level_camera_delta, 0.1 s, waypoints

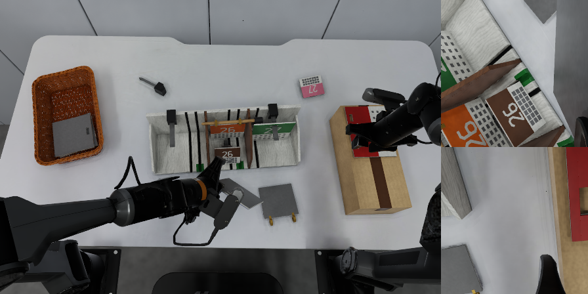R 360 715 289, -11 99 4, 98 12 -14, 38. L 1 725 186, 42 85 32, -45 50 -74, 5. Camera 877, 1 93 37, 100 -1 0

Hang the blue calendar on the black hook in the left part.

R475501517503467502495 L454498508483473515495
